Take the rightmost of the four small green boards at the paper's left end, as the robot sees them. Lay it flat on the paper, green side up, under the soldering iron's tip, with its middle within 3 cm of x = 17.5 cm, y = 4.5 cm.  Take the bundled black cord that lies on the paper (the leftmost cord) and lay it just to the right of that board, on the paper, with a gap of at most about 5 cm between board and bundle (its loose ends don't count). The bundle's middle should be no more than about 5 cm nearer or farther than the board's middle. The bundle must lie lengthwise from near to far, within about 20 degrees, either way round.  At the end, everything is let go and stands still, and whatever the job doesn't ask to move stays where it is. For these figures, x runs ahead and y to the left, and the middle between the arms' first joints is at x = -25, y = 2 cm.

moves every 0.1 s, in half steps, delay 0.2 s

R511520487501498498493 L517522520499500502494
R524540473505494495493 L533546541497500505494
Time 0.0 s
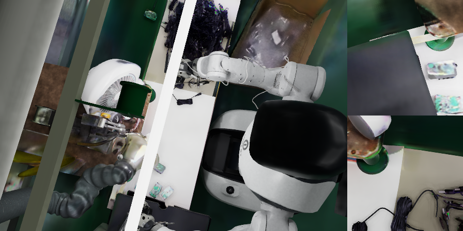C583 R487808339419557511512499599121e611802324 L450802196429557541551501586120e570796168

R542566453506490490482 L561574569495502505486
R551578442509490487486 L576584582494504508489
R558586436509488485478 L589588591496506507483
R560586434509488485485 L590588589496504507489
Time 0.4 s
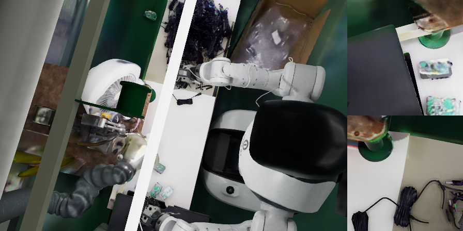C583 R492816334420560510509494599107e618801322 L457811204425554539550508586108e580796172

R560588436509488485478 L586592588496504507484
R558592434509488485485 L582598591495504505489
R549588447507492488483 L564604583497504503487
R540582455506492490489 L546604579499504502492
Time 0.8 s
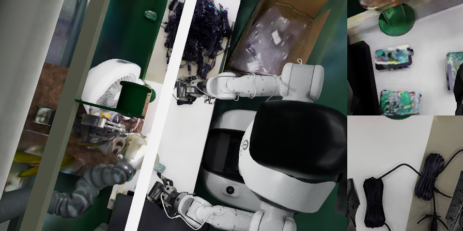C583 R503832321425566509500487599082e628798320 L472827220421549537550516585089e598793178

R524566471504496493492 L517586553498502500495
R512552483 L499566537
R504528493 L489530515
R501510498 L498510507
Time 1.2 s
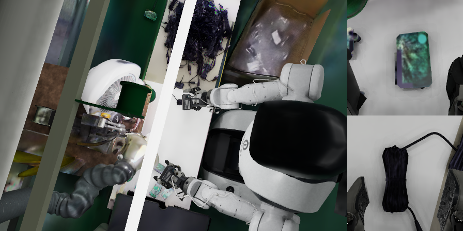C583 R510847314429569509495483598067e633796318 L479845233421548538551519584078e601792182

hold
hold
hold
R495510497500498500483 L495510505500500502482
R490520494500498500483 L489522507500500502482
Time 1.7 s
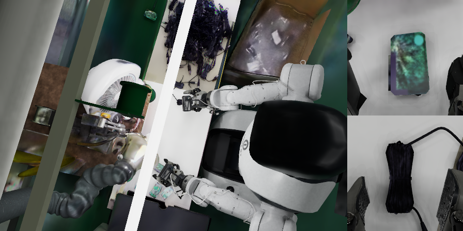C583 R510849314429570509495483598067e632796318 L478847234421548538551519584078e599793183

R491522496500500500485 L487526507500500498486
R491520496500500500494 L487522507500500498495
R494516500 L489516507
R496514499 L491514506
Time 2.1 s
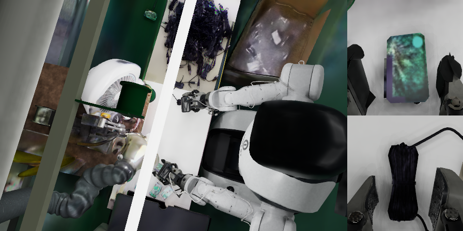C583 R509853313429570508494483598049e631797317 L476851235421548538551519584059e596794184

R498506499500500500460 L495506503500500500460
R500502498500500500460 L497502503500500500460
R500500500500500500465 L500502502500500500460
R500502500500500500474 L500502502500500500460
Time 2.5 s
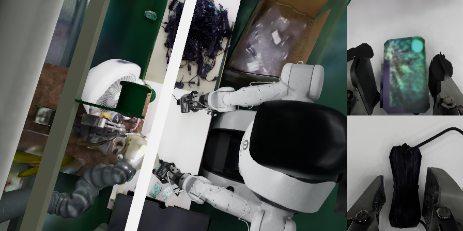C583 R508855313429570508494482598031e630797317 L474853236421548538551519584043e594795185

R500502500500500500474 L500502500500500500460
R500502500500500500474 L500502500500500500460
hold
hold
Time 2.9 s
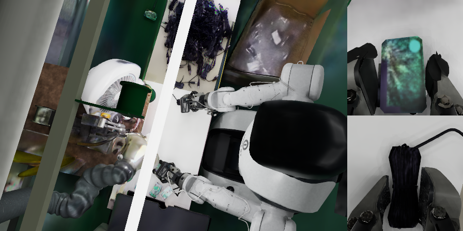C583 R508855313429569508494482598026e630797317 L474853236421547538551519584040e595795185

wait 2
R501496496500504500490 L516486517
R498490492500508500490 L531472534
R494488485498510500490 L542470578502504500490
R491490482498514500490 L544478609500506502490
R489492482500514500490 L530490631502506501490
R491494488500508502490e491504482 L514500581e482508517
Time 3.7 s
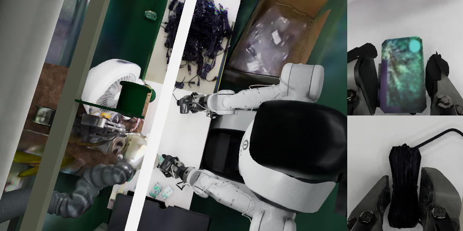C583 R508854311430570513501482598026e629798314 L480849246421548538552520583040e597794188

R495496495e497502495 L501496529e478508485
Re500500500 L498498499e482506469
R495496495500506500490 L502500551500504500490
R492496492500510500490 L493508572
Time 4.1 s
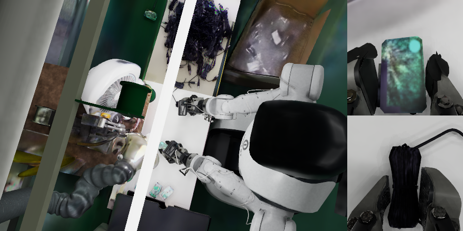C583 R507853309430570516506482598026e628799310 L483849259422548540553519583040e595795191

R492496492e492504485 L492504551e469510516
R492498494500504500490 L485508531
R493498496500506500490 L487514522
R490496492499508502490 L488514517
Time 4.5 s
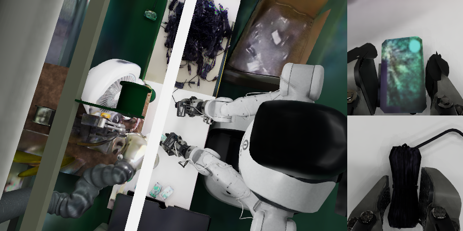C583 R506853308431570520510482598026e626799308 L482851268422548541555519582040e590797194

R495498495 L493508504
R497498497 L496500499
R498496500
R498496500
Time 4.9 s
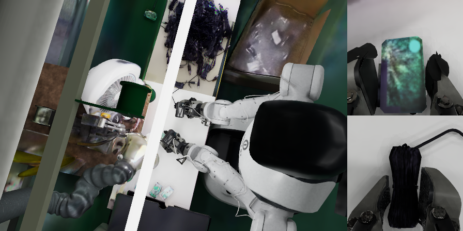C583 R505853307432570522514483598026e625800305 L481853271422547541555519581040e587797195

hold
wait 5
L500500500500502500522
L500500500500502500522
L514484488500500500519
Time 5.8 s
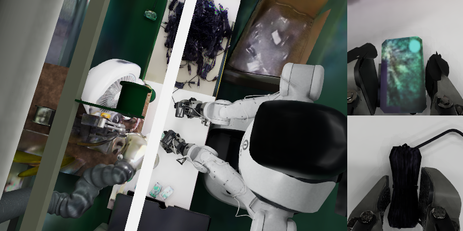C583 R505853307432570522514483598026e625800305 L480853271422548541555519581040e587797195

L528466479
R485500475 L541452451
R469498450 L548448428
R452500415 L545454408
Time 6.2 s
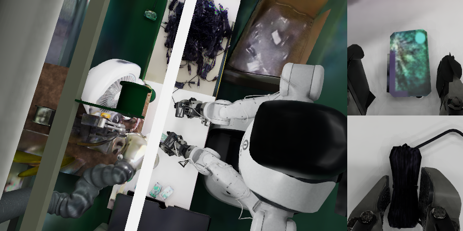C583 R504853307432569522514483597026e624800304 L484849267422548541555519582060e591796191

R442502399 L541460399
R449504410 L532470412e539466424
R463506435 L523478428e528470437
R479514464 L512488464
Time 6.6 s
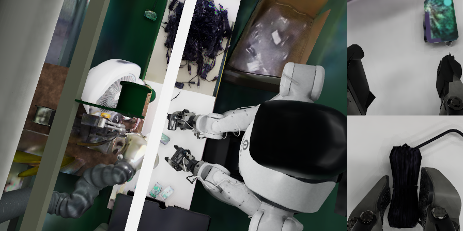C583 R495852291431569522514483597026e615802297 L492840249423548541555518582060e602791178

R488516478 L503496489
R496510493
R499504496
hold
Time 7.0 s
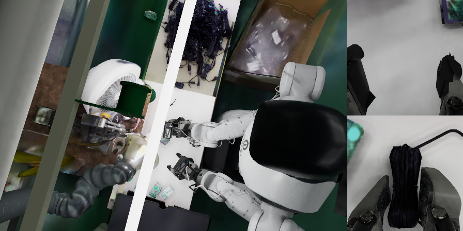C583 R491854284431569522514483598026e609802293 L494838242422548541555519582060e605788171

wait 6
R500500500500498500518
R500500500500498500518
R509480502500500500516
R517460502500500500505
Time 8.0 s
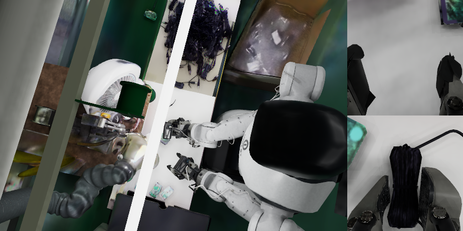C583 R491855284431569522514483598033e609802293 L494838243423548541555519581060e605788171

R535440518500500500506
R552432535500500500505
R560440557500500500509
R562452567500498500507
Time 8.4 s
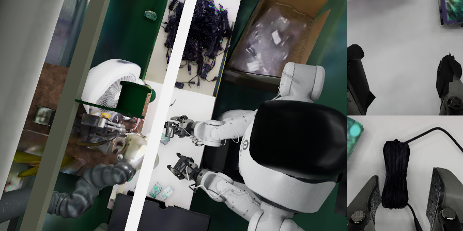C583 R495846286432570522514483598046e614801294 L494838243423548541555519581060e605788171

R553468565502500500508
R544478553502500500505
R526492529
R512498514
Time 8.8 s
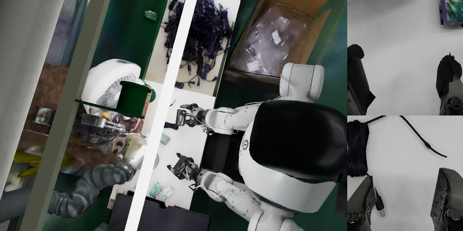C583 R506837298431569522514483598055e625800301 L494838243423548541555519581060e605788171

hold
hold
hold
hold
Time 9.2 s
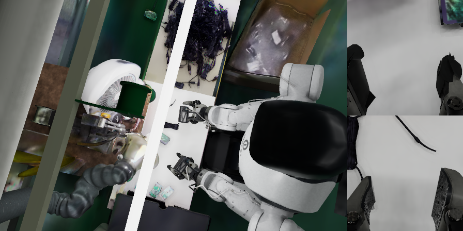C583 R508836300431569522514483598056e627799303 L494838243423548541555519581060e605788171

hold
hold
hold
hold
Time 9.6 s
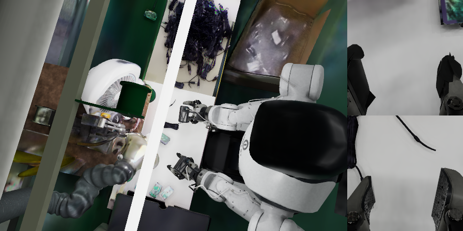C583 R508836300431569522513482598056e628799303 L494838243423548541555519581060e605788171

hold
hold
hold
hold
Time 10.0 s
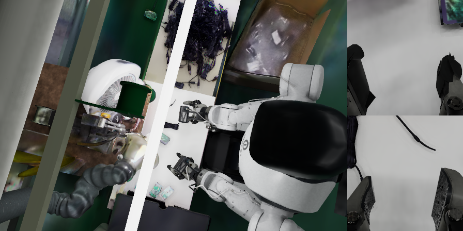C583 R508836300431569522513482598056e628799303 L494838243423548541555519581060e605788171

hold
hold
hold
hold
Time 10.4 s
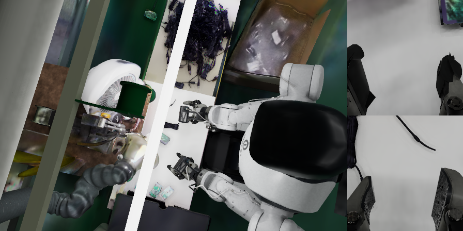C583 R508836300431569522513482598056e628799303 L494838243423548541555519581060e605788171

done
